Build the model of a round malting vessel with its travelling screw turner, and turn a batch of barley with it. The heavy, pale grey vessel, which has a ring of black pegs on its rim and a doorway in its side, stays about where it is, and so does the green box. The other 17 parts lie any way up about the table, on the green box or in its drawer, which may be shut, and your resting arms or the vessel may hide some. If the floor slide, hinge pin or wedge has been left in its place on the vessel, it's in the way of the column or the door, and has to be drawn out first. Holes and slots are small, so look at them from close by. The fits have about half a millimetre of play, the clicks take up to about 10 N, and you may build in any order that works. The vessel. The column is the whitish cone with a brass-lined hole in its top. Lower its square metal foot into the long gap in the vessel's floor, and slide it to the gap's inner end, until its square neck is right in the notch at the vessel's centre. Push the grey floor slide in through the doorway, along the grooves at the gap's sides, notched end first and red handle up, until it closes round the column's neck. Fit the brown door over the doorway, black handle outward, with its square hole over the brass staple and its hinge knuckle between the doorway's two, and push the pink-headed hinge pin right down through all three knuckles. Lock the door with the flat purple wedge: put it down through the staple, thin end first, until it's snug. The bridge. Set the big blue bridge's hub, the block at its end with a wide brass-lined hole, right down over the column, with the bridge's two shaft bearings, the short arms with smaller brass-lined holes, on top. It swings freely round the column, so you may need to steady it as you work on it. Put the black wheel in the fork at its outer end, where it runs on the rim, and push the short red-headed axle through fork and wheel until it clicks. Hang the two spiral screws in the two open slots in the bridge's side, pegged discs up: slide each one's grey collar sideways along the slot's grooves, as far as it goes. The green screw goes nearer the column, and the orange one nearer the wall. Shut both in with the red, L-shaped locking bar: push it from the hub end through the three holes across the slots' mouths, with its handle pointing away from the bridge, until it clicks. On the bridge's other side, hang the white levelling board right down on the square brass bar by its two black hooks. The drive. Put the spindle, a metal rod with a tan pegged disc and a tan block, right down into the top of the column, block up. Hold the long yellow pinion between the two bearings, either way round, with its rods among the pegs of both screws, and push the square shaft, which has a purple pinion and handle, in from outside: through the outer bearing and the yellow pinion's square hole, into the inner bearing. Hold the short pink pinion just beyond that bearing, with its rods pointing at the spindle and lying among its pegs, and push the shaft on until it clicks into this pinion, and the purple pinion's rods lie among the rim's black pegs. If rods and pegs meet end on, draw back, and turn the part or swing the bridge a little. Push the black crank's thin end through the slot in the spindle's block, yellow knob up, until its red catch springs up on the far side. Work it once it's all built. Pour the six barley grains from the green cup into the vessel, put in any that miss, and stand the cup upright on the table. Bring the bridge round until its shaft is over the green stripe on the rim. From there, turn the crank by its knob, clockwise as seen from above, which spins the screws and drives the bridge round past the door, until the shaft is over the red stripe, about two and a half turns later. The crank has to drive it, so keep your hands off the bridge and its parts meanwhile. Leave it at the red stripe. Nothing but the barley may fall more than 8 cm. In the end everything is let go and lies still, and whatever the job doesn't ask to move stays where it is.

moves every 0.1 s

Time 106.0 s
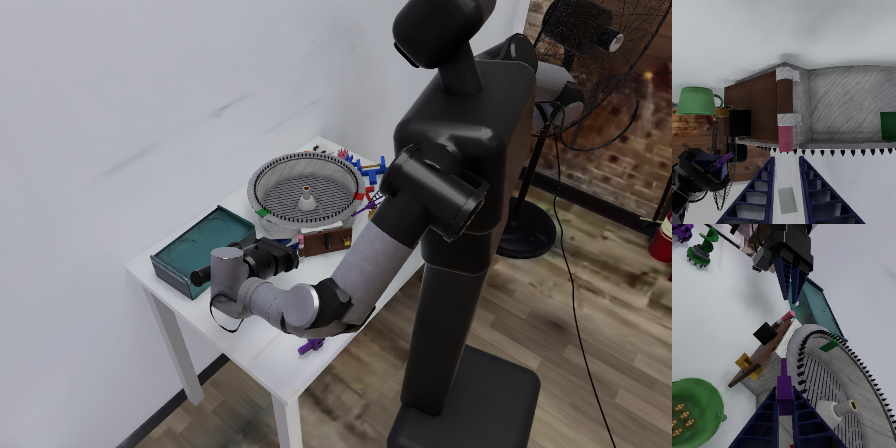C544 R519726500414533461450433554012e634664539 L471736478542548577413499548022e489683386

R489496487500491485490
R490496488503490486490
R491496488504489486490
R491497490506488486490
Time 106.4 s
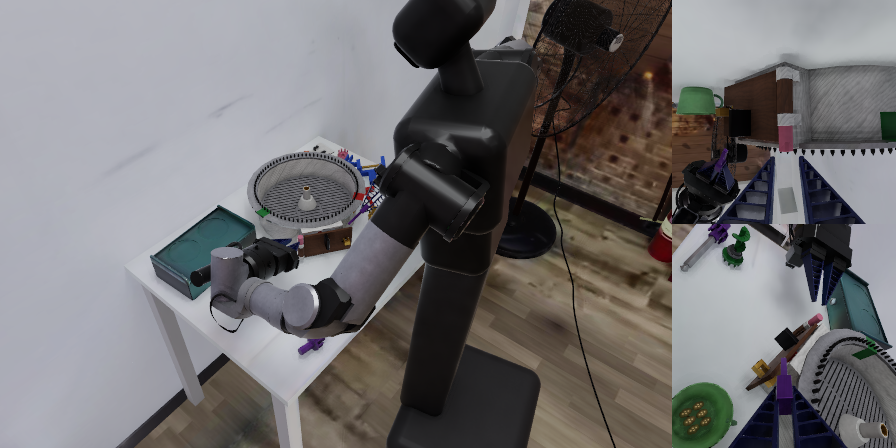C544 R515726496430553452429445544012e612657564 L471736478542548577413499548022e489683386

R492497491508488487490
R493497492509489488490
R493498492510489489490
R492498493511489490490
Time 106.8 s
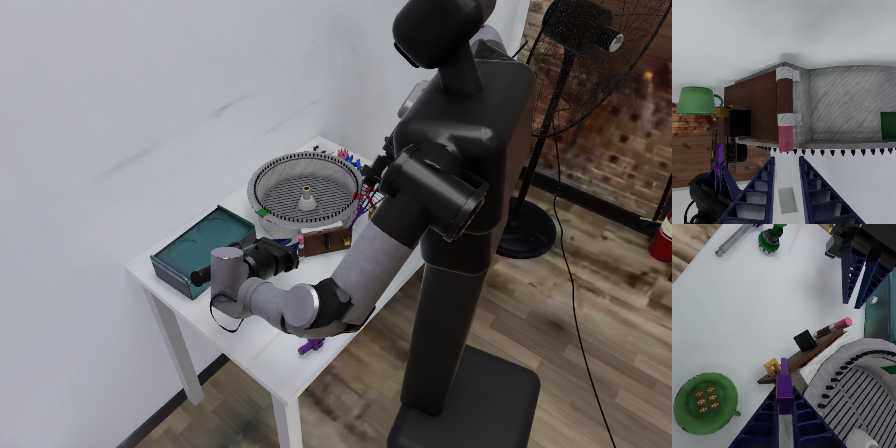C544 R513726494450571451414457525012e587650574 L471736478542548577413499548022e489683386

R492497492511489490490
R492497493512489490490
R492498495513490491490
R492499495513490491490
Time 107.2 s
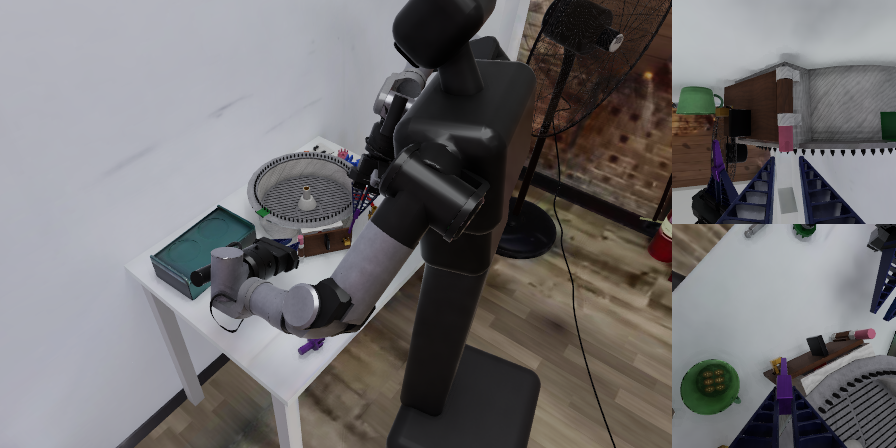C544 R511726491470586459405469505012e565647572 L471736478542548577413499548022e489683386

R493499495513490491490
R491499496514491492490
R492499496515492493490
R493499496516492493490
